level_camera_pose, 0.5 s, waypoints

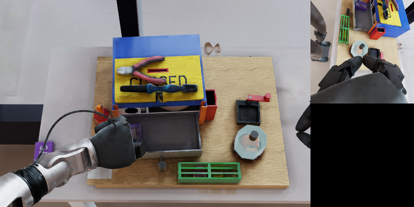R 260 703 290, -62 74 26, 2 -31 95, 0, tips -10 74 122, -9 82 120, -47 34 57. L -82 829 323, 0 91 41, 100 1 -3, 5, tips 21 71 117, 25 82 121, 51 33 44. Camera 892, -1 89 45, 100 1 0
R565676323438574526502469595000t500500500i500500500m500500500 L480707331500591541600501497005t500500500i500500500m500500500

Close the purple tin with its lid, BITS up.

Rt500501500 L466701326501592539600499500011t500501500i500499500
